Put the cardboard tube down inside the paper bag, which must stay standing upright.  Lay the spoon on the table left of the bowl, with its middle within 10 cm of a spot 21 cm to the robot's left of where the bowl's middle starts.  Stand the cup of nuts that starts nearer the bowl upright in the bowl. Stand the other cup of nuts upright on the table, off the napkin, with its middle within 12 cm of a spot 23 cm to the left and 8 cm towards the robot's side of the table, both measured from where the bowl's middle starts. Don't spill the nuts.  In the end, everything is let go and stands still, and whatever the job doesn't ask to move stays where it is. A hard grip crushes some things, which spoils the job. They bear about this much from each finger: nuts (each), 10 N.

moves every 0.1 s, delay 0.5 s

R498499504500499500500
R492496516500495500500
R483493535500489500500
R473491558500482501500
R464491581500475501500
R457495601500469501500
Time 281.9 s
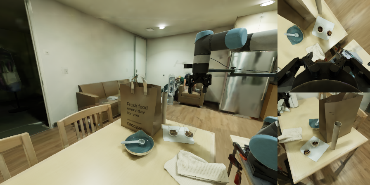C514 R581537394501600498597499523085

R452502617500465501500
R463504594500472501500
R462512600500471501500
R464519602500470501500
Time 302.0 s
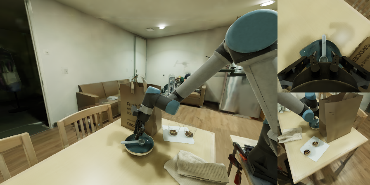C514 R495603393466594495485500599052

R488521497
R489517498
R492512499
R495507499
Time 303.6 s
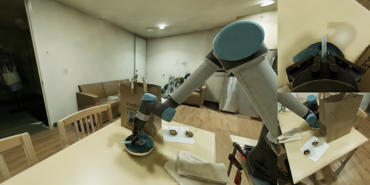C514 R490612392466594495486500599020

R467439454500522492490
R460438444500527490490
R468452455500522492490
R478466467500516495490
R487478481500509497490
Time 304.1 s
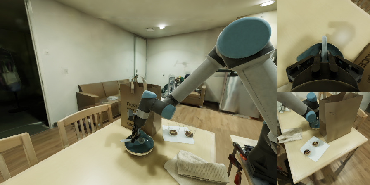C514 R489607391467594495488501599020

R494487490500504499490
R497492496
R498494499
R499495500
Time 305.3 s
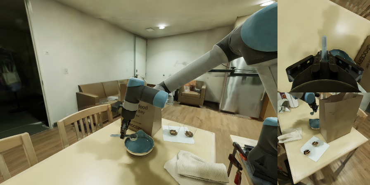C514 R478590376476597502512501599020

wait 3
R495507494500502499490
R483523481500505498490
R468544463500509496490
R457564445500512495490
R454574436500514494490
R460567440500512495490
R472550455500509496490
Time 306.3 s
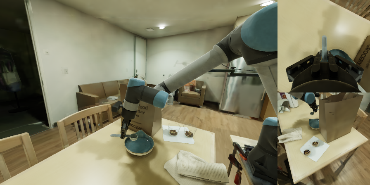C514 R478591376476597502512501599020

R483532471500506498490
R491518484500503499490
R495509492
R497504495
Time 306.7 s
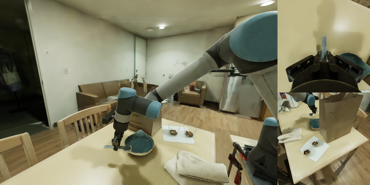C514 R470603366480598503521501598020

R498502497
R498501498
hold
hold
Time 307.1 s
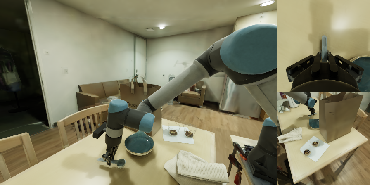C514 R465613357483598504527500596020

hold
hold
hold
R501506500
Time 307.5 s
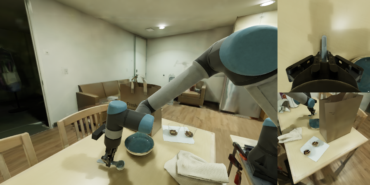C514 R464614357483598504527500596020

R501511500
R501512500
R501512500
R501509500
R502506500
R502504500500500500520
R502503500500500500520
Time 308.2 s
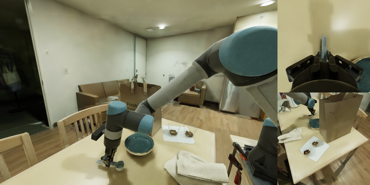C514 R464614356483598505527500596020

R502502500500500500520
R501501500500500500520
R503487500500500500518
R505473500
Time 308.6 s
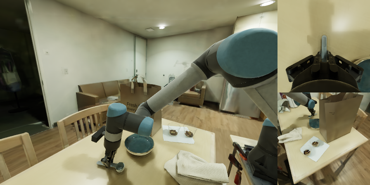C514 R464616356483598505527500596020

R518458505500498503500
R529445511501496506500
R543441519501493511540
R553440525501491515540
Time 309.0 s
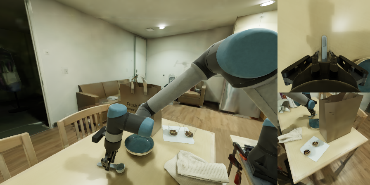C514 R464617356483598505527500596038

R559441529501490517540
R547454523501492514540
R549455524502492515535
R551455525502491515520
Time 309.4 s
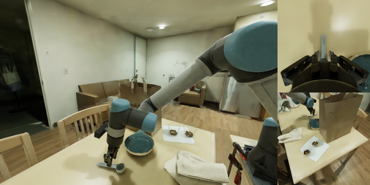C514 R468610357481598504526501597040

R556451527502490517506
R561447530502489518505
R563445531502489519500
R549457524501492515500
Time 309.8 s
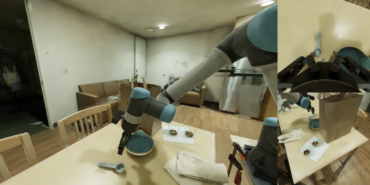C514 R481597363470595503518503598072

R550457524501491515500
R551456525502491516500
R556452527502490517500
R561448530502489519500
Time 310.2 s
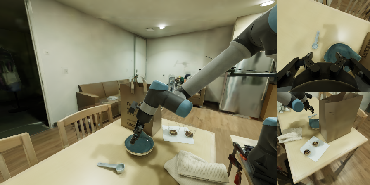C514 R494587369458591501510503599085

R563446530502489519500
R564446530502489519500
R549458523502492515500
R533471515501495510500
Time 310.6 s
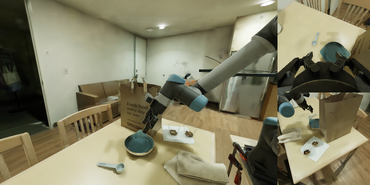C514 R507577375446584498502503600085

R519482508501497506500
R509490504501499503500
R504494502
R502496501
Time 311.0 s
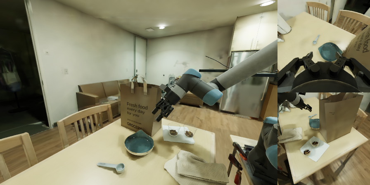C514 R521565382435576494492502600085

R501497501
R500498500
hold
hold
